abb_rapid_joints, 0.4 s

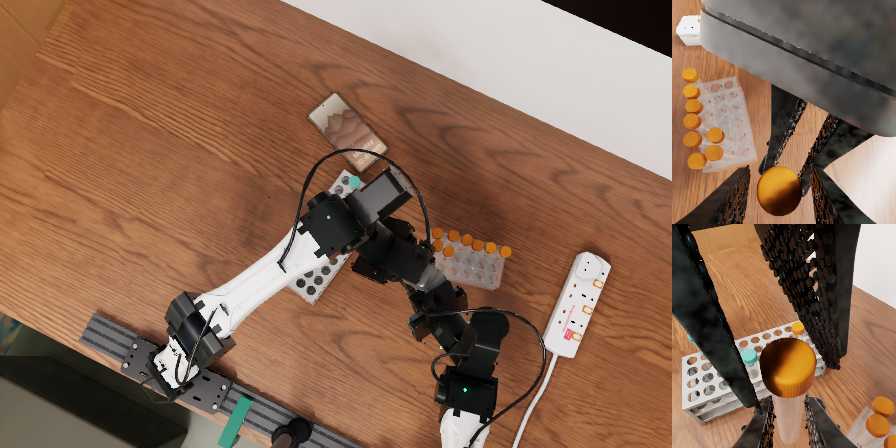R joints 11 75 47 -3 -44 -22, 333 -62 232, 47 80 -37, 86 -51 -2, 15. L joints -29 114 118 -73 40 57, 338 -56 273, -5 -68 -73, -100 5 2, 32. Camera 159 -11 1470, 16 8 -98, 44 -90 0
T_ROB_R: MoveAbsJ [11.4,75.0,46.6,-2.7,-44.2,-22.0], vmax, fine, tool0;
T_ROB_R: g_MoveTo 14.6;
T_ROB_L: MoveAbsJ [-29.5,113.7,118.2,-73.3,39.6,56.7], vmax, fine, tool0;
T_ROB_L: g_MoveTo 32.5;

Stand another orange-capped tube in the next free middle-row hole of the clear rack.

T_ROB_R: MoveAbsJ [7.6,75.4,47.8,-3.0,-45.1,-22.9], vmax, fine, tool0;
T_ROB_R: g_MoveTo 9.5;
T_ROB_L: MoveAbsJ [-26.4,110.4,115.6,-73.4,39.7,55.9], vmax, fine, tool0;
T_ROB_L: g_MoveTo 32.4;
